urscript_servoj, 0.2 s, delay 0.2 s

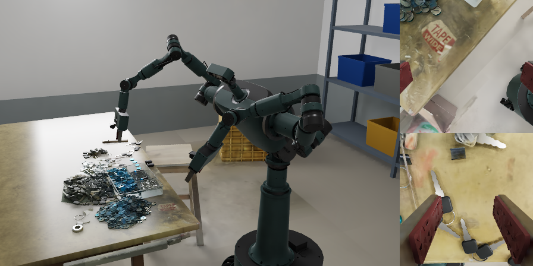R joints 80 94 57 84 41 48 -34, 721 -451 78, 18 -2 -98, -19 -98 -2, 38. L joints -94 56 44 -122 -121 35 -9, 656 200 135, 27 -42 -87, -84 -55 0, 86. Base. Camera 1360 1426 817, -48 -81 -34, -86 51 0
servoj([1.3981, 1.6401, 0.9894, 1.4647, 0.7155, 0.8444, -0.5872]) # right
rq_move(142) # right
servoj([-1.6477, 0.9833, 0.7648, -2.1270, -2.1127, 0.6123, -0.1567]) # left
rq_move(0) # left
set_base([0.000, 0.000, 0.0000])

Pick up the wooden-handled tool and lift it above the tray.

servoj([1.3381, 1.4638, 0.8588, 1.3498, 0.6915, 0.9130, -0.5988]) # right
rq_move(139) # right
rq_move(2) # left
set_base([0.000, 0.000, -0.0002])
